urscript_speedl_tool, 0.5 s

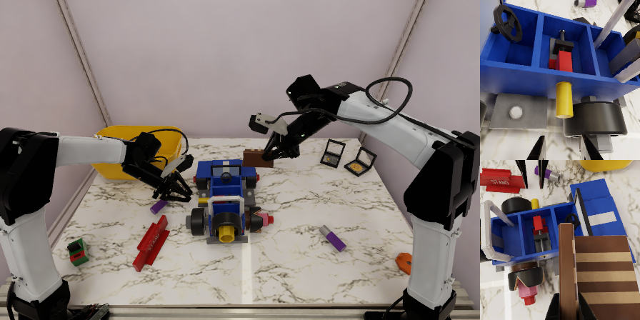R 78 419 514, -65 75 7, 13 2 99, 12. L -156 550 480, 81 57 -12, 6 -27 -96, 30. Camera 647, 1 65 76, 100 -1 0

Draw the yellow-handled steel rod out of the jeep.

speedl(in_tool([-0.087, 0.077, -0.020, -0.10, 0.00, 0.10]), a=5) # right
rq_move(255) # right
speedl(in_tool([0.000, 0.000, 0.000, 0.00, -0.01, 0.00]), a=5) # left
rq_move(175) # left
